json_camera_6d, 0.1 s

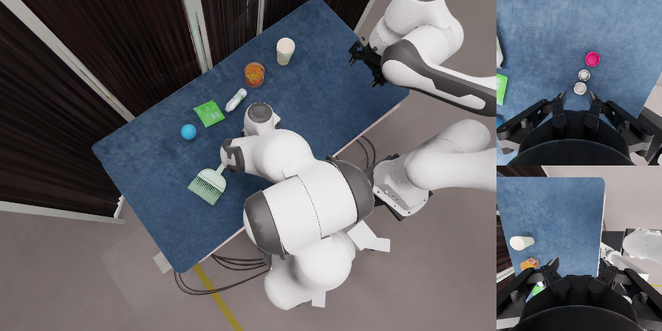R 356 -286 924, -1 22 97, 62 77 -17, 85. L 29 -70 1141, -1 24 97, 78 61 -14, 48. Camera 1144, 1 -24 -97
{"right": {"position": [0.356, -0.286, 0.924], "rotation": [0.785, -0.602, 0.147, 0.619, 0.767, -0.169], "gripper": 0.085}, "left": {"position": [0.029, -0.070, 1.141], "rotation": [0.630, -0.754, 0.188, 0.777, 0.614, -0.142], "gripper": 0.048}}

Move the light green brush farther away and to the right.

{"right": {"position": [0.356, -0.286, 0.924], "rotation": [0.785, -0.602, 0.147, 0.619, 0.767, -0.169], "gripper": 0.085}, "left": {"position": [-0.006, -0.051, 1.126], "rotation": [0.609, -0.770, 0.191, 0.793, 0.594, -0.136], "gripper": 0.048}}
